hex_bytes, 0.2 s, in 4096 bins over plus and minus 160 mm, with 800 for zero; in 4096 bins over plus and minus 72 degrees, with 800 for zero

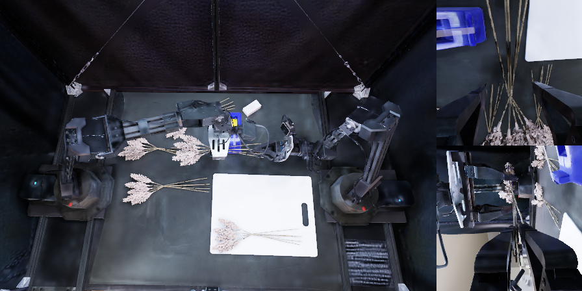R 122 854 297, -100 -3 1, -3 100 -3, 4. L -5 844 299, 5 99 -12, 1 -12 -99, 54. Camera 971, 0 94 34, 100 0 0

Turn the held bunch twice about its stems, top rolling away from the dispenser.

7FC7FA804802802573FFF7FD82082074F8637EB000
